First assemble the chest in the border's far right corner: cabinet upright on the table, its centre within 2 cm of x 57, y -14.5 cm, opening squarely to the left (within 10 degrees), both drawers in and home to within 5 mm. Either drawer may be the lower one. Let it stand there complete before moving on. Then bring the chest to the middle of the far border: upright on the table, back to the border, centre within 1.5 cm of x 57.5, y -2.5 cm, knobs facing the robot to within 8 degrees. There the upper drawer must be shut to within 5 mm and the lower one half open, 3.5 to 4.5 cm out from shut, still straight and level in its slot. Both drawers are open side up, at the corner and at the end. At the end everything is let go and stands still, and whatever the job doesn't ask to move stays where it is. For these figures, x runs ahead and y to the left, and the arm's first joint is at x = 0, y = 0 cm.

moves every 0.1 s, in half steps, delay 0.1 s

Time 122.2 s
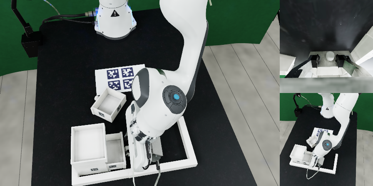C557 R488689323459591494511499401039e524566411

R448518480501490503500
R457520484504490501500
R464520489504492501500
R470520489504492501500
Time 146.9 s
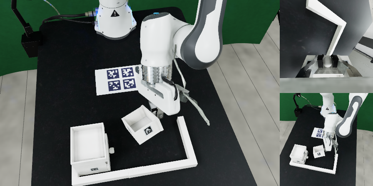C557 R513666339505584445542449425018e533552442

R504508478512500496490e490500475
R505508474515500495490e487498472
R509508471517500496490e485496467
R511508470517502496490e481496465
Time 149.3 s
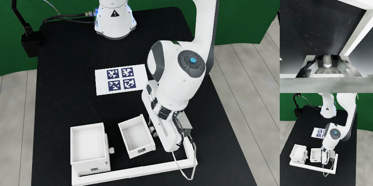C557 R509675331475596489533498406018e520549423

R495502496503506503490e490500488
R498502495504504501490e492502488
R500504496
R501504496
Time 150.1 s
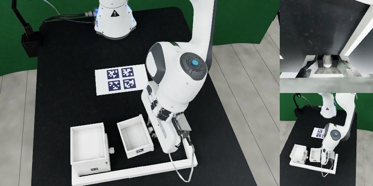C557 R509675330473596490532500405018e518549421

hold
hold
hold
hold
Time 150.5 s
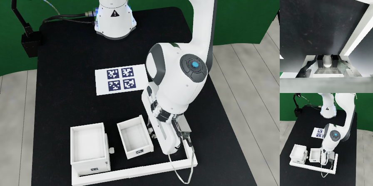C557 R509675330473596491531500405018e518549421

R488508498
R478514492
R478514492
R473516488
R475516486
R476518485
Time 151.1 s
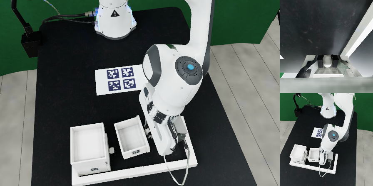C557 R506676329473596493529501404018e517549419

R478518483
R483516483497494501490
R484514481498494499490
R484512481499494497490
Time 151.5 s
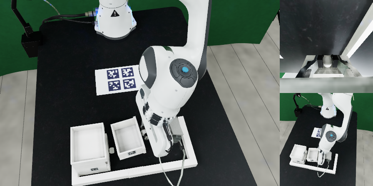C557 R503677329474596494528501404018e515549418

R480512480499494497490
R483512483499494497490
R488510487499494497490
R495510492496494499490
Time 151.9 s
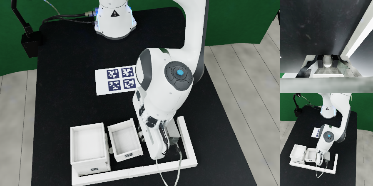C557 R501677327475597494528502404018e514550416

R498510493496494499490
R500510494496494499490
R500510494496494499490
R498510493
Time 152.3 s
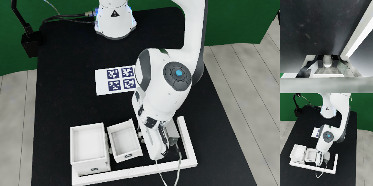C557 R501677327475597494530501404018e514550416

R498510495
R496508499
R498506499
hold
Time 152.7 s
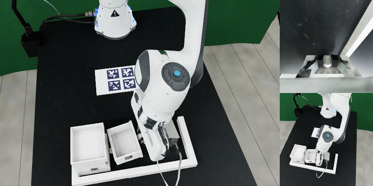C557 R501678326476597492531500405018e514551416

hold
hold
R502496501
R502496501
R502496501
R502496501
R502496501
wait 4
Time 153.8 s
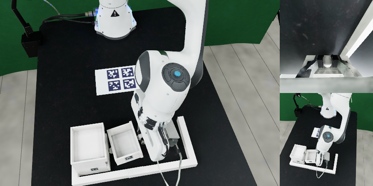C557 R501678326475597492531500405018e515551415

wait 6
R495496502
R491494501
R485494501
R480496501
R478494502
R476494502
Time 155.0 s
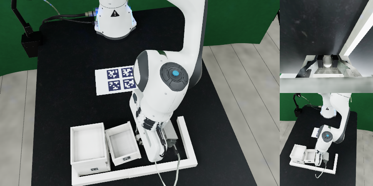C557 R499677325475596491530499405018e514551416

R475494504
R474496505
R476496508
R479498509
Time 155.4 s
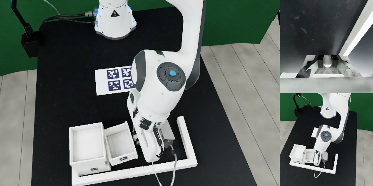C557 R497677325474596491530499405018e514550415

R482500513
R487502517
R489502517
R489502517
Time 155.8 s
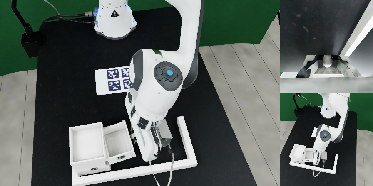C557 R496677326474596492530500404018e513550416

R491500512
R492500510
R495500507
R495500507
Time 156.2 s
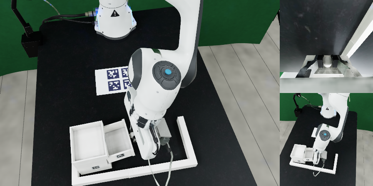C557 R495677327475596493529501404018e513550416

R495500507
R495500507
R496500505
hold
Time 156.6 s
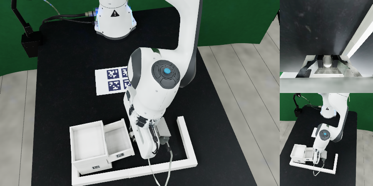C557 R495677328475596492530500405018e513549416

hold
hold
hold
hold
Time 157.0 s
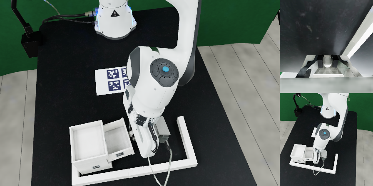C557 R494677328476597492531500405018e512549416

hold
hold
hold
hold
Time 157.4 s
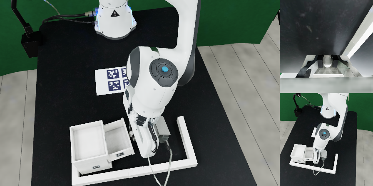C557 R495677328476597492531500405018e512549416

R500500496
R500502496502504501490
R499502491500508500490
R498502489500512500490
R497502486500516500490
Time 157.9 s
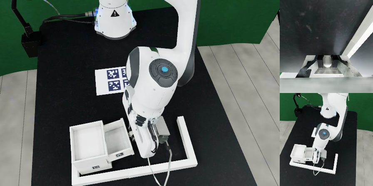C557 R494677328476597492530499405018e512549416

R499506487501518503490
R499508487501520503490
R497510486503522503490
R492514486502520507490
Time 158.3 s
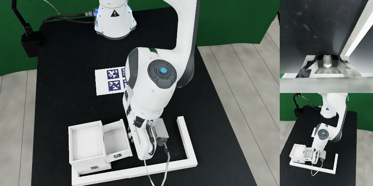C557 R494676326476597492525498403018e511549415

R489518485503520510490
R484520486502516511490
R482522485501514513490
R480520484501512515490
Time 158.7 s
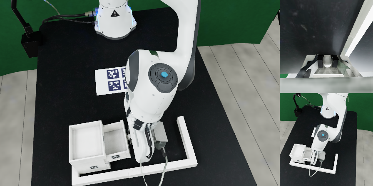C557 R493677325474596493520499402018e512550414

R481520482501510515490
R481516482501508515490
R481514482501508515490
R484512486501506515490
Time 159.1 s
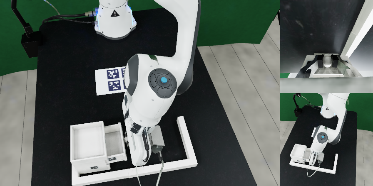C557 R490679324471596494518499402018e514553413

R487510489501506513490
R491508490500506511490
R495506492500506511490
R494506493500506511490
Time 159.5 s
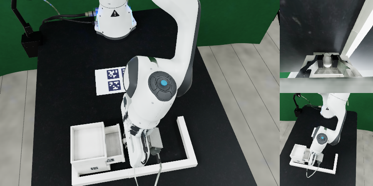C557 R489679323470595494518500402018e515554412

R494506493500506511490
R498506495501504509490
R501504496500502506490
hold
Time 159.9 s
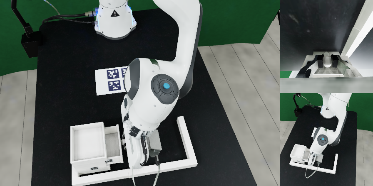C557 R489680322466594495516500401018e517556412

hold
hold
hold
hold
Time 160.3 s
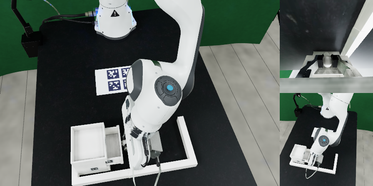C557 R489680322465593494516500401018e518557412

R485498501
R471498498
R458498497
R452498497
R456500497
R463500497501496496490
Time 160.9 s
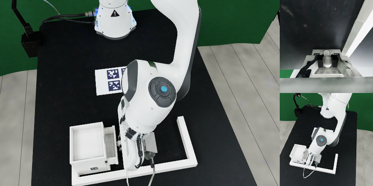C557 R484680321464593495514500401018e517557411

R469500497500494496490
R471500498500494496490
R475500497500494496490
R475500497500494496490
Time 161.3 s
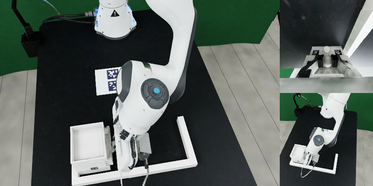C557 R480680321464593496514501401018e515557410

R475500497498494495490
R478500496498494495490
R482500497498494495490
R488500498498494495490
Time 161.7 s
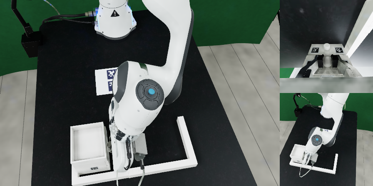C557 R478680321464593496514502401018e514557409

R492500499498496495490
R492500499498496495490
R492500499498496495490
R492500499498496495490
R492500499498496495490
R491500501
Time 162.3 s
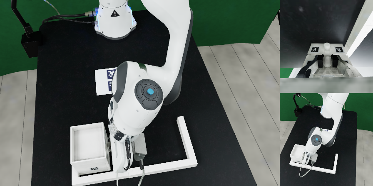C557 R478680320465593496515501401018e514557409

R493500502
R492500504
R492500504
R494502504
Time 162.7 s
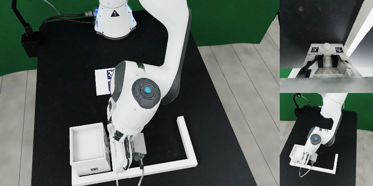C557 R478679320466594495516500401018e513556409

R494502504
R494502504
R494502504500500500518
R494502504500500500518
R494502504500500500515
R500502504
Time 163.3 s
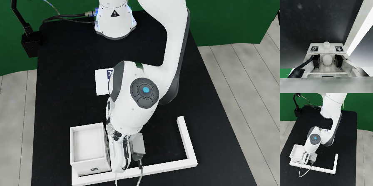C557 R477679320466594495516500401035e512556409

R500502504
R500502504
R500502504
R521492508501500498500
R541480509501500496500
R553448513502500490500
R562418517504500484500
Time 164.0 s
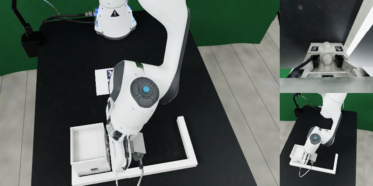C557 R478678320467594494517499401035e511554410

R540382524507502475500
R515354529509502469500
R464372544511500464500
R425400557512500462500
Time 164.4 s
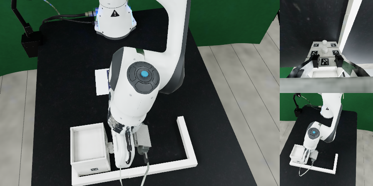C557 R480662320477597494516498401035e504545415

R405444567511500464500
R400476567511500466500
R428500554511498472500
R457514541508498478500
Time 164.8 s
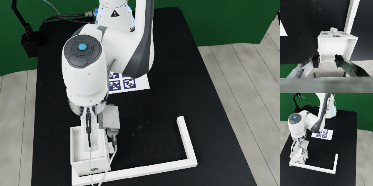C557 R460656328493600497515498401035e491536420

R493512523506498483500
R517508511506498489500
R527502502505498493500
R530498499504498495500
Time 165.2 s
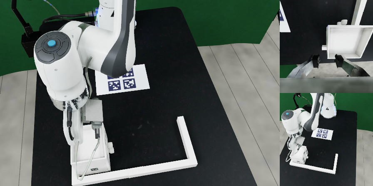C557 R456658331498600499516499401035e486535420

R526496499
R522496498
R518494498
R512494496
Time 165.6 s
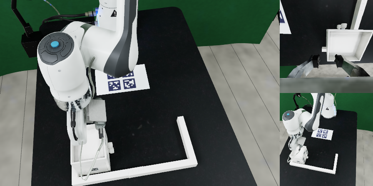C557 R459658331499600500516500401035e486535420

R506494496
R503498497
hold
hold
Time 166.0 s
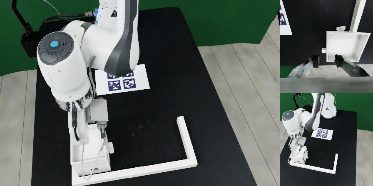C557 R460657331500600500517500401035e486535420

hold
R501520498
R501536496
R499536497
R493546495
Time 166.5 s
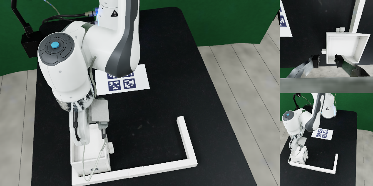C557 R461659331502600501515500401035e487535419

R488548493
R485546490498498506500
R483540487496498505500
R483536487496496505500
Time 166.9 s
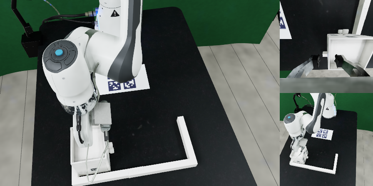C557 R462663332502600502514502401035e488537417

R483534487496496505500
R483532487495496507500
R483534487495496507500
R485534488495496507500
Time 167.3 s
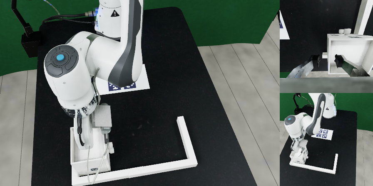C557 R462666332502600502515502401035e489539415

R485528488496498505500
R485524490496498505500
R485518490496498505500
R485516490494496504500
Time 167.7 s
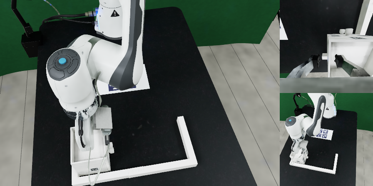C557 R462668332502600503514502401035e489540414

R485514490494496504500
R485514490494496504500
R486514493496498505500
R491510496
